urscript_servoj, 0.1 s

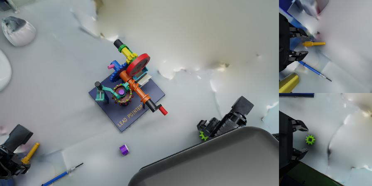R joints 10 -62 64 -135 -119 -45 -68, 131 -219 53, 0 -1 -100, -90 -44 0, 68. L joints -73 79 -114 -111 43 52 -17, 281 444 75, 2 4 -100, -82 -56 -4, 48. Camera 164 42 907, 23 -9 -97, -36 -93 0
servoj([0.1700, -1.0764, 1.1091, -2.3572, -2.0745, -0.7893, -1.1815]) # right
rq_move(92) # right
servoj([-1.2695, 1.3790, -1.9916, -1.9420, 0.7578, 0.9050, -0.3005]) # left
rq_move(140) # left

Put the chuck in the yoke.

rq_move(90) # right
servoj([-1.2172, 1.3540, -1.9332, -1.8954, 0.7771, 0.9286, -0.3143]) # left
rq_move(137) # left
